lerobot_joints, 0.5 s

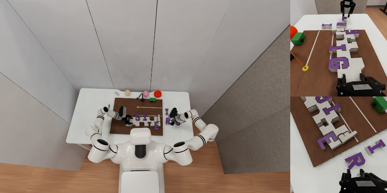R joints 34 68 -136 -79 87 52 -41, 338 -270 76, 12 24 -96, 88 -48 -1, 32. L joints -33 -104 97 44 -83 -72 98, 346 108 57, 3 -65 -75, -100 -4 -1, 44. Camera -140 -18 1452, 48 0 -88, 3 -100 1
{"right_j1.pos": 33.7, "right_j2.pos": 67.8, "right_j3.pos": -136.0, "right_j4.pos": -79.4, "right_j5.pos": 87.0, "right_j6.pos": 52.0, "right_j7.pos": -40.8, "right_grip.pos": 52, "left_j1.pos": -33.2, "left_j2.pos": -103.7, "left_j3.pos": 97.0, "left_j4.pos": 44.0, "left_j5.pos": -82.5, "left_j6.pos": -72.2, "left_j7.pos": 98.4, "left_grip.pos": 72}

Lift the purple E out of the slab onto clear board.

{"right_j1.pos": 30.6, "right_j2.pos": 70.3, "right_j3.pos": -137.7, "right_j4.pos": -101.5, "right_j5.pos": 59.1, "right_j6.pos": 54.2, "right_j7.pos": 9.7, "right_grip.pos": 88, "left_j1.pos": -32.9, "left_j2.pos": -103.8, "left_j3.pos": 97.6, "left_j4.pos": 44.0, "left_j5.pos": -81.8, "left_j6.pos": -71.8, "left_j7.pos": 98.0, "left_grip.pos": 71}
